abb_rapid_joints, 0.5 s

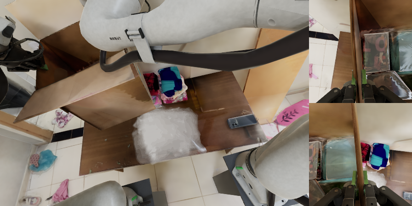R joints 25 0 17 -100 -22 120 47, 535 68 645, 47 -1 -88, 5 -100 4, 15. L joints 9 -27 3 -130 -4 128 10, 508 397 635, 43 1 -90, 8 -100 3, 12. Camera -8 2 1003, 51 4 -86, -24 -95 -18
T_ROB_R: MoveAbsJ [24.5,-0.4,16.9,-100.5,-21.6,120.0,47.1], vmax, fine, tool0;
T_ROB_R: g_MoveTo 14.8;
T_ROB_L: MoveAbsJ [8.7,-27.0,3.2,-129.7,-3.9,128.0,10.2], vmax, fine, tool0;
T_ROB_L: g_MoveTo 12.2;

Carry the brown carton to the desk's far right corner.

T_ROB_R: MoveAbsJ [20.8,-22.5,5.1,-123.9,-13.2,128.7,32.3], vmax, fine, tool0;
T_ROB_R: g_MoveTo 0.0;
T_ROB_L: MoveAbsJ [5.1,-30.3,-12.5,-128.8,-1.8,126.8,-7.8], vmax, fine, tool0;
T_ROB_L: g_MoveTo 0.0;
